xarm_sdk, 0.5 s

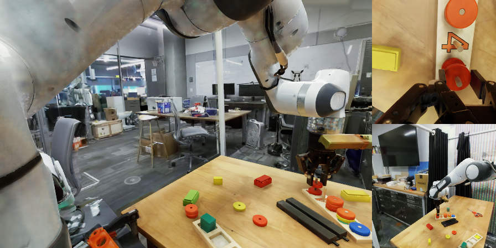R 713 -149 54, 0 1 -100, -74 67 1, 35. Camera 43 -293 366, 64 74 -20, 76 -65 -3
arm.set_servo_cartesian([713.3, -148.6, 53.6, 179.6, 0.1, -131.8])
arm.set_gripper_position(355)

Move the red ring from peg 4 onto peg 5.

arm.set_servo_cartesian([715.9, -148.8, 38.9, 179.8, 0.2, -132.0])
arm.set_gripper_position(66)
